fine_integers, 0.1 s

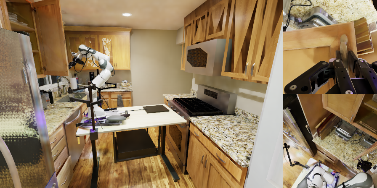R 262 -252 597, 54 43 -72, -63 77 -2, 15. Camera -204 1583 663, -24 -94 -24, -97 25 0
26217,-25193,59681,-8154,22518,3077,1470

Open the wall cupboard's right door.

25352,-26465,60092,-8212,22686,3323,20
